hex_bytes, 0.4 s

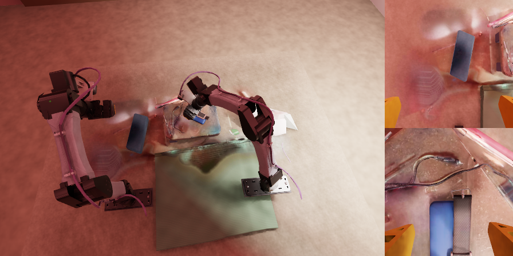R -24 898 574, -39 89 23, 48 -1 88, 70. L -372 648 408, -5 89 46, 99 0 11, 93. Camera 948, -1 89 46, 100 2 0

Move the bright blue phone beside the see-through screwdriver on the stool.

7DE8078508028097FE3E8800800800800800800000
